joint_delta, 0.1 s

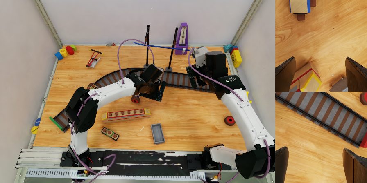R joints 14 69 71 -41 5 -13, 331 -247 242, 76 11 -64, 32 -92 23, 71. L joints -49 110 87 -34 -1 -25, 299 -50 103, 38 -40 -83, -44 -87 22, 66. Camera -178 10 953, 51 3 -86, 2 -100 -2

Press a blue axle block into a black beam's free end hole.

R498504511497498499501 L490532478633418543501
